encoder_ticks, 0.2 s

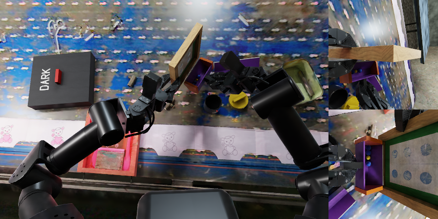R joints -36 -33 34 -101 -9 57 48, 542 -102 123, 33 56 -76, 87 -50 0, 14. L joints -33 45 -47 -122 67 37 33, 519 43 189, 75 -43 -50, -50 -87 0, 24. Camera 153 -3 1015, 28 9 -95, 4 -100 -8
1638,1673,2432,904,1944,2696,2599,14,1677,2563,1516,662,2814,2474,2426,24

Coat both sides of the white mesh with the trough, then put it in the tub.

1637,1674,2432,903,1944,2697,2599,0,1676,2564,1517,661,2814,2470,2426,0
